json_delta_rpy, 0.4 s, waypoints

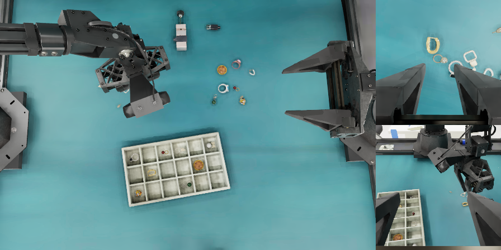R 4 -181 274, 1 100 -9, 100 -1 0, 64. L 106 104 50, -1 2 -100, -35 94 2, 28. Camera -152 -8 794, 20 0 -98, -2 -100 0

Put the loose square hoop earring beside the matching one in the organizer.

{"right": {"position": {"x": 0.0, "y": 0.0, "z": 0.1}}, "left": {"position": {"x": -4.6, "y": -9.8, "z": -3.9}, "rotation": {"roll": 0.1, "pitch": 0.1, "yaw": 0.1}, "grip": 0.41}}
